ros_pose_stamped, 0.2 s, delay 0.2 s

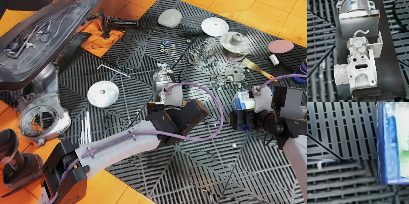R 368 -315 176, 59 11 -80, 18 -98 0, 93. L 396 -54 171, 81 8 -57, 10 -99 0, 94. Camera -2 -22 854, 51 3 -86, 6 -100 0
right_pose: {position: {x: 0.3676, y: -0.3151, z: 0.1761}, orientation: {x: -0.945, y: -0.084, z: -0.315, w: 0.028}}
right_gripper: {position: 0.0935}
left_pose: {position: {x: 0.3961, y: -0.0539, z: 0.1713}, orientation: {x: -0.886, y: -0.045, z: -0.461, w: 0.023}}
left_gripper: {position: 0.0938}

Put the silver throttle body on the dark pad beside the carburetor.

right_pose: {position: {x: 0.3676, y: -0.3151, z: 0.1761}, orientation: {x: -0.945, y: -0.085, z: -0.315, w: 0.028}}
right_gripper: {position: 0.0944}
left_pose: {position: {x: 0.3845, y: -0.0485, z: 0.1988}, orientation: {x: -0.886, y: -0.022, z: -0.462, w: 0.020}}
left_gripper: {position: 0.0944}
